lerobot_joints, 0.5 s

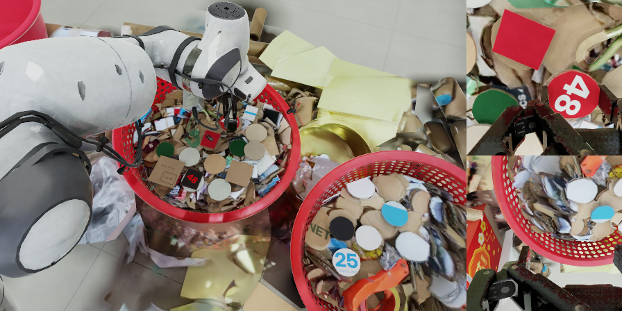R joints -6 -64 -6 -160 0 127 -11, 351 -363 407, 51 1 -86, 1 100 2, 88. L joints -8 22 -3 -105 1 127 51, 627 185 166, 0 0 -100, 91 42 0, 55. Camera 157 5 876, 46 17 -87, 33 -94 0
{"right_j1.pos": -6.1, "right_j2.pos": -63.6, "right_j3.pos": -5.7, "right_j4.pos": -160.0, "right_j5.pos": -0.1, "right_j6.pos": 126.7, "right_j7.pos": -10.9, "right_grip.pos": 100, "left_j1.pos": -8.0, "left_j2.pos": 22.2, "left_j3.pos": -3.0, "left_j4.pos": -105.0, "left_j5.pos": 1.1, "left_j6.pos": 126.8, "left_j7.pos": 51.5, "left_grip.pos": 62}

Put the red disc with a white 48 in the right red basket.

{"right_j1.pos": -6.1, "right_j2.pos": -63.6, "right_j3.pos": -5.7, "right_j4.pos": -160.0, "right_j5.pos": -0.1, "right_j6.pos": 126.7, "right_j7.pos": -10.9, "right_grip.pos": 100, "left_j1.pos": -9.1, "left_j2.pos": 18.1, "left_j3.pos": -3.6, "left_j4.pos": -102.0, "left_j5.pos": 0.8, "left_j6.pos": 119.5, "left_j7.pos": 46.0, "left_grip.pos": 51}
